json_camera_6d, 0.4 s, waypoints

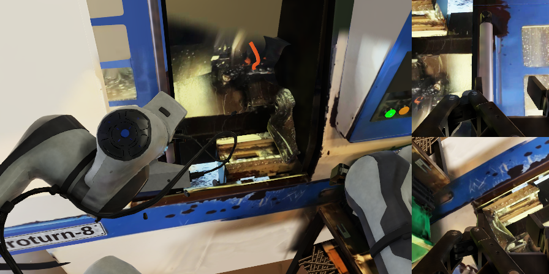R 333 117 717, -14 28 95, -94 -35 -3, 53. L -117 6 725, -3 3 100, -100 9 -3, 56. Camera 966, 0 -70 -71
{"right": {"position": [0.333, 0.117, 0.717], "rotation": [-0.323, 0.893, -0.315, -0.936, -0.351, -0.035], "gripper": 0.053}, "left": {"position": [-0.117, 0.006, 0.725], "rotation": [0.091, 0.995, -0.026, -0.995, 0.091, -0.029], "gripper": 0.056}}

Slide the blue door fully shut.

{"right": {"position": [0.386, 0.150, 0.682], "rotation": [-0.248, 0.925, -0.289, -0.969, -0.234, 0.081], "gripper": 0.053}, "left": {"position": [-0.103, -0.008, 0.772], "rotation": [-0.010, 1.000, -0.013, -1.000, -0.010, 0.015], "gripper": 0.055}}
